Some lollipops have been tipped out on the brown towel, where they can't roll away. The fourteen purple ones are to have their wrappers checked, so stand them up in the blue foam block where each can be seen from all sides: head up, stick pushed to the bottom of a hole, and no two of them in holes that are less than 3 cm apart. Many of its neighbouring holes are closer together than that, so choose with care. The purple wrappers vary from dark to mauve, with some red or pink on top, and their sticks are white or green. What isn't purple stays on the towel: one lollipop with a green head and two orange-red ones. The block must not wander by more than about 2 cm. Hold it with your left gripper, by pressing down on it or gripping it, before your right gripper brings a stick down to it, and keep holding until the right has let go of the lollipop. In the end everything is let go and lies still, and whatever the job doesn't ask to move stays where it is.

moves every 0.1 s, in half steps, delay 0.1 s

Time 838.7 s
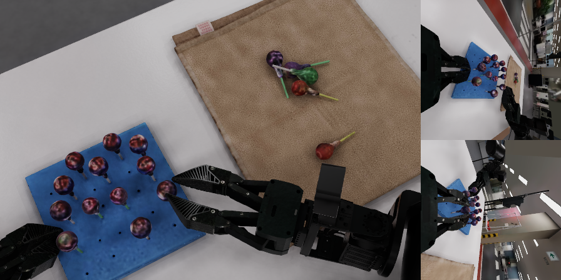C566 R482667308404506528529517594024e611620265 L444682297552562559574503432000e432618178

R508516502 L496534480491498501500
R508516502 L496534480491498501500
R508516502 L496534480491498501500
R508516502 L496534480491498501500
R508516502 L496534480491498501500
R508516502499502496514 L496534480491498501500
R508516502499502498507 L496534480491498501500
R506516502499502498505 L496534480491498501500
R502504501 L496534480491498501500
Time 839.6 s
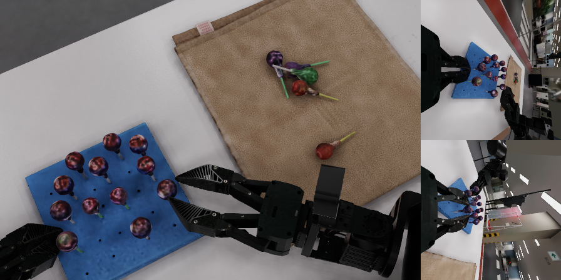C566 R483670308405507529530517594030e611620265 L444682297552562559574503432000e432618178

L496532480491498501500
L495532482491498501500
R515490498 L495532482491498501500
R529482494 L496534480491498501500
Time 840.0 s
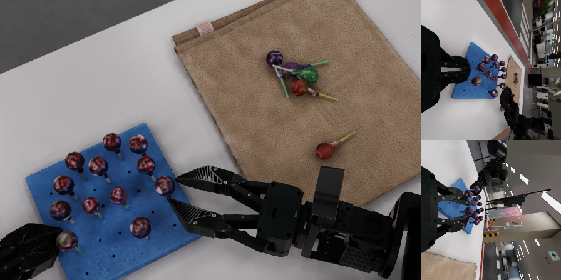C566 R484669308405507529530517594030e613619265 L444682297552562559574503432000e432618178

R541478504500510494500 L496534480491498503500
R547476519499520489500 L496534480491498503500
R549478538495540482500 L496534480491498501500
R551482558492560472500 L496534480491498501500
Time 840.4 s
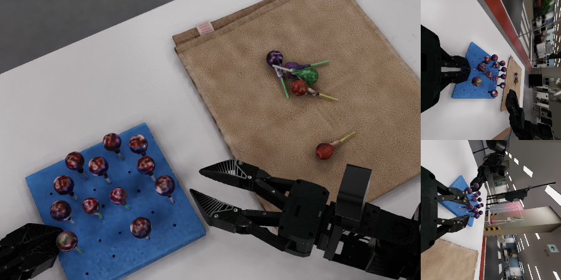C566 R494667314413517547549515586030e620615266 L444682297552562559574503433000e432618178

R545478558485562473500 L495532482491498501500
R541478563482562476500 L495532482491498501500
R538480572476560476500e464520508 L496532480493498502500
R533480575470558476500e443526516 L496534480493498502500
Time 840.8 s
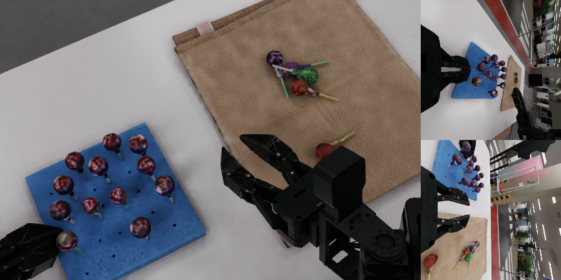C566 R505667327451544575586509551030e618614268 L444682297552562559574503432000e432618178

R536476586465554477500 L496534480491498501500
R535478590461548478500 L496534480491498501500
R540482600459536477500 L496534480491498501500
R540486600456526478500 L496534480491498501500
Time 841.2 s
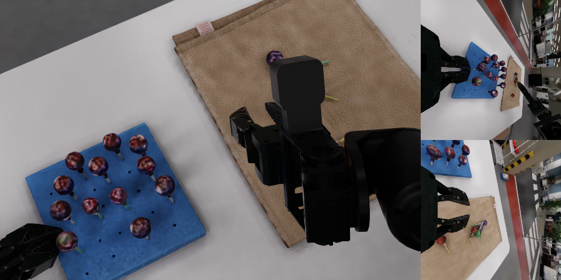C566 R514668342487574566598501518030e604614277 L444682297552562559574503432000e432618178

R544488603456514478500 L496534480491498501500
R538492600453502481500 L496534480491498501500
R536494586465494485500 L496534480491498501500
R528494571474488488500 L496534480491498501500
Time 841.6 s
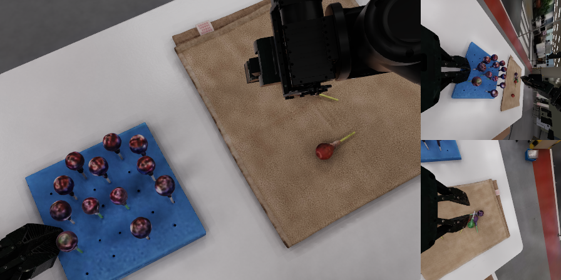C566 R521668359501592539598492517030e590603291 L444682297552562559574503432000e432618178

R519504541483490493500 L496534480491498501500
R512502529491494495500 L495532482491498501500
R507504512497496497500 L495532482491498501500
R503498505 L496534480491498501500
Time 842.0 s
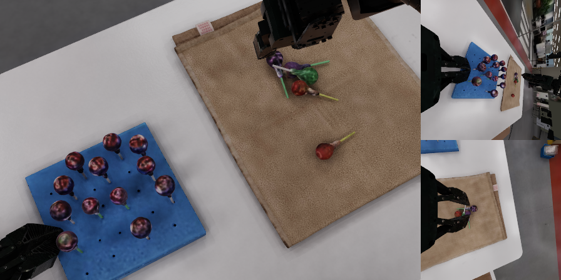C566 R524670365502595531597490524030e583595297 L444682297552562559574503432000e432618178

L496534480491498501500
L496534480491498501500
L496534480491498501500
L496534480491498501500
L496534480491498501500
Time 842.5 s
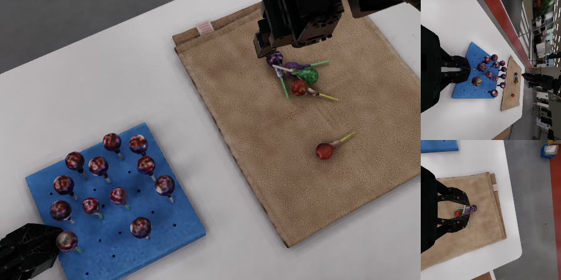C566 R524670365502595531597490524030e582594297 L444682297552562559574503432000e432618178

L496534480491498501500
L496534480491498501500
R499506504497502503505 L496534480491498501500
R496512505496504505505 L496534480491498501500
R498512506496506505500 L496534480491498501500
R495512503496506507500 L496534480491498501500
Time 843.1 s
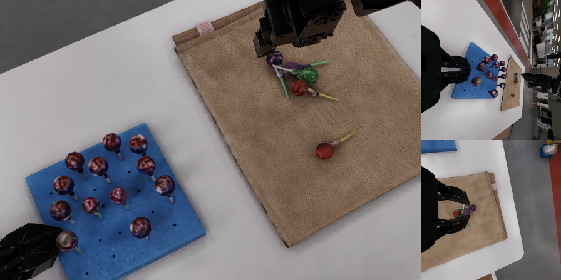C566 R524671366500596529597493522034e582594297 L444682297552562559574503432000e432618178

R496514505496506507500 L496534480491498501500
R496514505498506506500 L496534480491498501500
R496514505498506506500 L496534480491498501500
R495514503496506507500 L496534480491498501500
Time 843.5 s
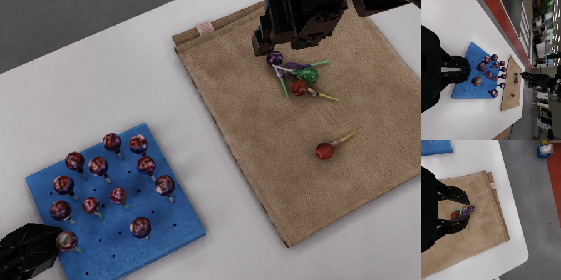C566 R523674367497596527598498518034e581594297 L444682297552562559574503432000e432618178

R499514504496506505500 L496534480491498501500
R496514505496504505500 L496534480491498501500
R496514505 L496534480491498501500
R499514504498502501500 L496534480491498501500
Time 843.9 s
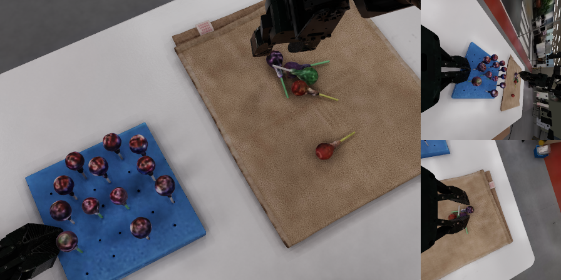C566 R523677368494597525599502514034e580594297 L444682297552562559574503432000e432618178

R497514503497502503500 L496534480491498501500
R497514503499504504500 L496534480491498501500
R499514502 L496534480491498501500
R498516501 L496534480491498501500
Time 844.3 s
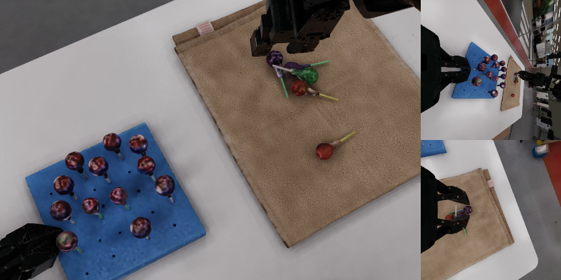C566 R523679369493597525599504512034e578594297 L444682297552562559574503432000e432618178

R496516501 L496534480491498501500
R498514501 L496534480491498501500
R498512501 L496534480491498501500
R499508502 L496534480491498501500
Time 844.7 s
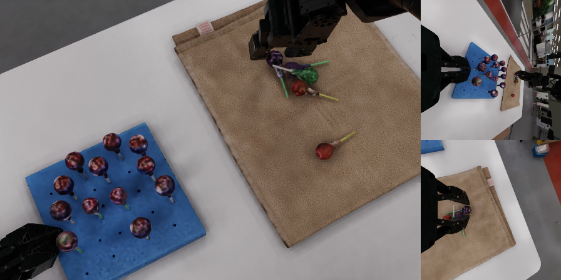C566 R522682369493597524599504512034e576594297 L444682297552562559574503432000e432618178

R498504501 L496534480491498501500
L496534480491498501500
L496532480491498501500
L495532482491498501500
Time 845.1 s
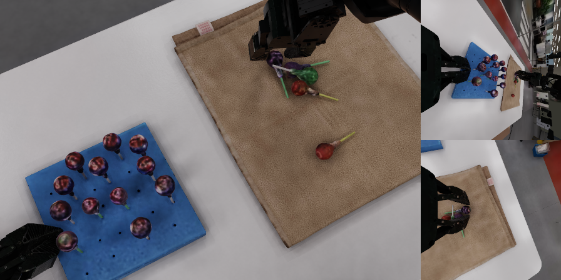C566 R522683369493597524599504512034e576593297 L444682297552562559574503432000e432618178

L495532482491498501500
L496534480491498501500
L496534480491498501500
L496534480491498501500
R500500500500500500466 L496534480491498501500
R500500500500500500466 L496534480491498501500
R500500500500500500476 L496534480491498501500
R500500500500500500476 L496536480491498501500
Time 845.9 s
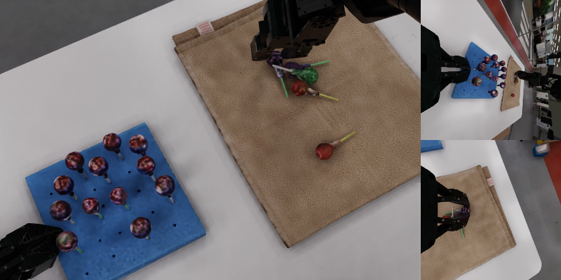C566 R522683369493597524599504512025e575593297 L444682297552562559574503432000e432618178

R500500500500500500476 L496536480491498501500
R495494496 L496534480491496503500
R489488495 L496534480491496503500
R478478489 L496534480491498501500
R472472487 L496534480491498501500
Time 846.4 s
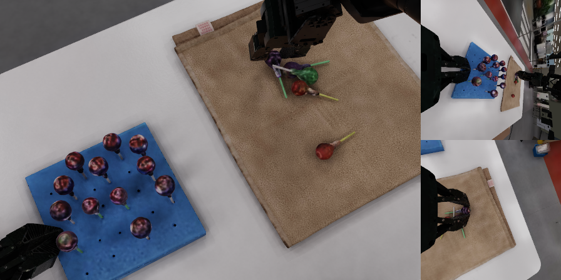C566 R520680368494597524599503512025e576594297 L444682297551562559574503433000e432618178

R471458487 L496534480491498501500
R474446488 L496532480491498501500
R483448488 L495532482491498501500
R493458488 L495532482491498501500
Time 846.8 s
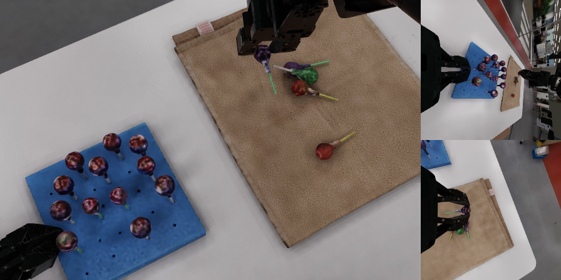C566 R515671365493597524599504512025e577594297 L444682297552562559574503433000e432618178

R499476489 L496534480491498501500
R500488492 L496534480491498501500
R504496495 L496534480491498501500
L496534480491498501500
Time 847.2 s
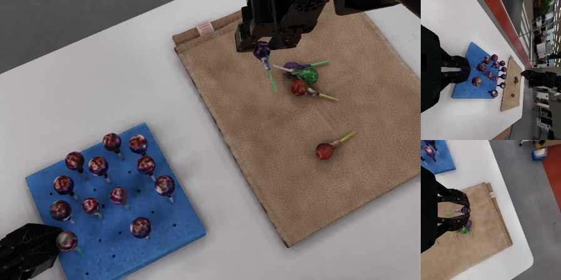C566 R515668363493597524599504512025e579595296 L444682297552562559574503433000e432618178

L496534480491498501500
L496536480491498501500
L496536480491498501500
L496534480491498501500
L496534480491498501500
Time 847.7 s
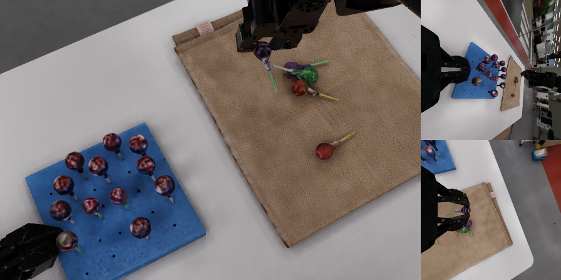C566 R516668363493597524599504512025e581597295 L444682297552562559574503432000e432618178

L496534480491498501500
R489484480504502501490 L495532482491498501500
R477470458510504501490 L495532482491498501500
R455464423525498506490 L496532480491498501500
R444464397537494509490 L496534480491498501500
R435470378543484517490 L496534480491498501500
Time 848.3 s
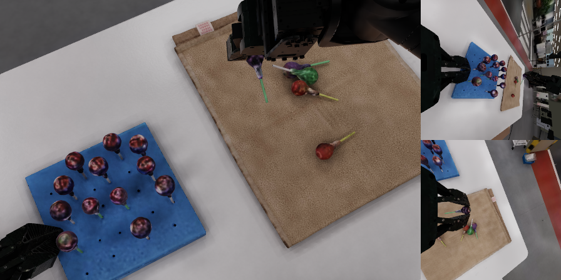C566 R509660351492591542599504511025e589606288 L444682297552562559574503432000e432618178

R435474378547478523490e569554438 L496534480491498501500
R436484374548468527490e576542436 L496534480491498501500
R434490369549460530490 L496534480491498501500
R443500374544456532490 L496534480491498501500
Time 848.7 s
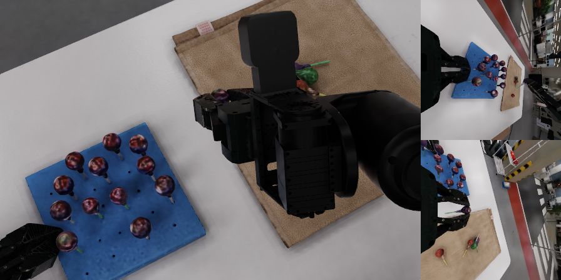C566 R495652330464563569593515534025e603616275 L444682297552562559574503432000e432618178

R445508379540450533490 L496534480491498501500
R454522392541450531490 L496534480491498501500
R455534396538450533490 L496534480491498501500
R468558419530458524490 L496534480491498501500
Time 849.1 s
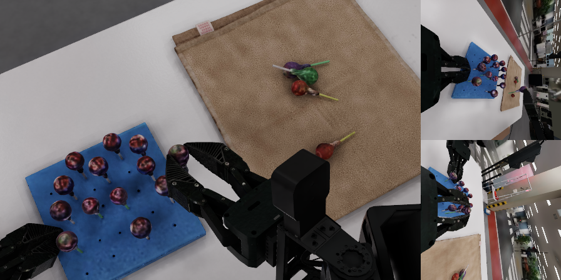C566 R483651308426523563567520571025e614620263 L444682297552562559574503432000e432618178

R478568443526466518490 L496534480491498501500
R485556473514482509490e479526466 L496534480491498501500
R495554490e481520473 L496534480491498501500
R496522499 L496534480491498501500
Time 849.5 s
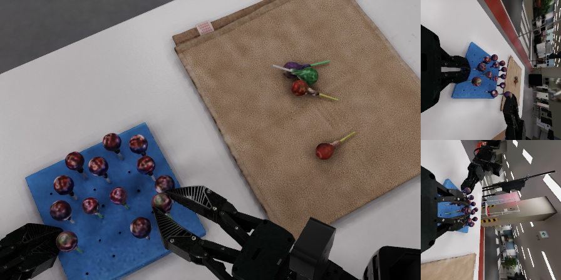C566 R479661301416510553554516583025e613624257 L444682297552562559574503432000e432618178

R498508499 L496534480491498501500
L496534480491498501500
L496534480491498501500
L496534480491498501500
L496534480491498501500
L496534480491498501500
L496534480491498501500
L496534480491498501500
R504504499 L496534480491498501500
R510508501 L496534480491498501500
R514510502 L496534480491498501500
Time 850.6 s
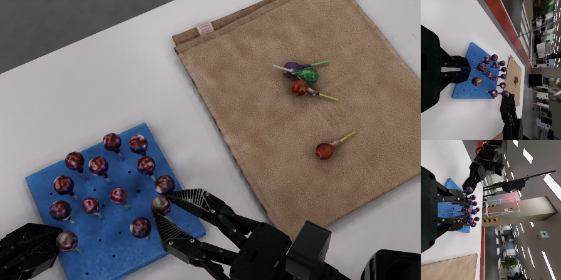C566 R480663301416510553554516583025e612624256 L444682297552562559574503432000e432618178

R510510501 L496534480491498501500
R504508499 L496534480491498501500
R502506499 L496534480491498501500
R501506498 L496534480491498501500
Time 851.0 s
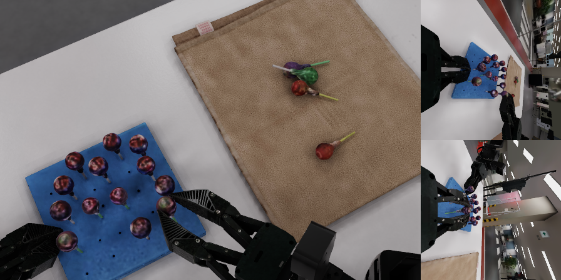C566 R481664301416511553554516583025e613624255 L444682297552562559574503432000e432618178

R501508498 L496534480491498501500
R501508498 L496534480491498501500
R501508498 L496534480491498501500
R501508498 L496534480491498501500
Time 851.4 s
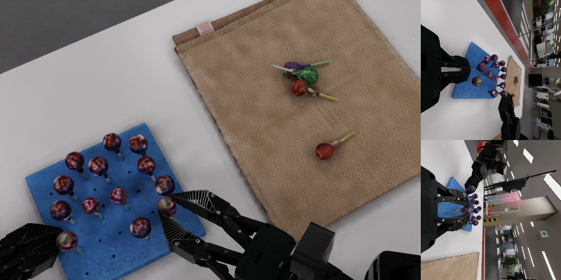C566 R481665301416510553554516583025e612625255 L444682297552562559574503432000e432618178

R501510496 L496532480491498501500
R500500500 L495532482491498501500
R500500500500500500490 L495532482491498501500
L496534480491498501500
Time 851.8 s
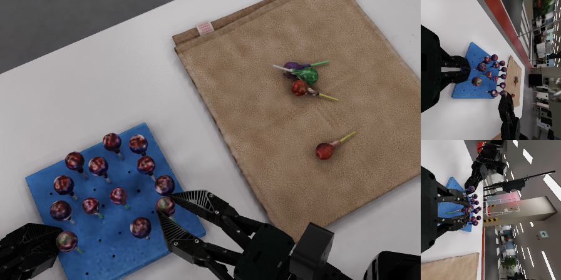C566 R480665301416510553554516583025e612625255 L444682297552562559574503432000e432618178

L496534480491498501500
L496534480491498501500
L496534480491498501500
R501498498 L496534480491498501500
R501494498 L496534480491498501500
R499496496 L496536480491498501500
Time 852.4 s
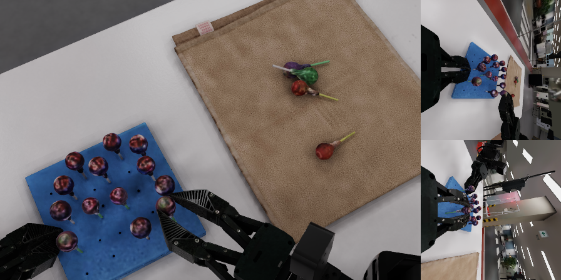C566 R480664301416510553554516583025e612625255 L444682297552562559574503432000e432618178

R499500496 L496536480491498501500
R501502496 L496534480491498501500
R501504496 L496534480491498501500
R501504498 L496534480491498501500
